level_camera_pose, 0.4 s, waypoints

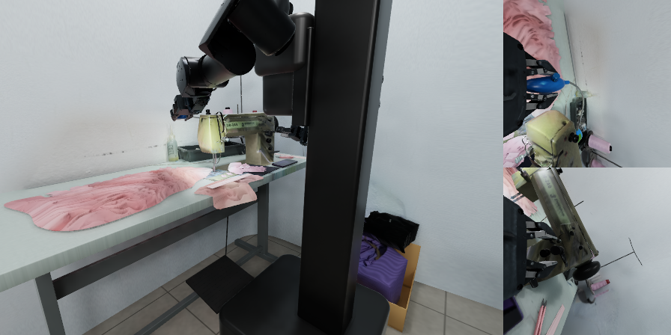R 145 126 1197, -73 0 68, 61 43 66, 47. L -272 39 918, -53 44 73, 81 0 59, 38. Camera 298, 0 25 97, 100 0 0
R536531549427500568561543566047 L432510479447544573581500559038

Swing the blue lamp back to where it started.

R538532547427500568561543566050 L449510477426544551557500582027
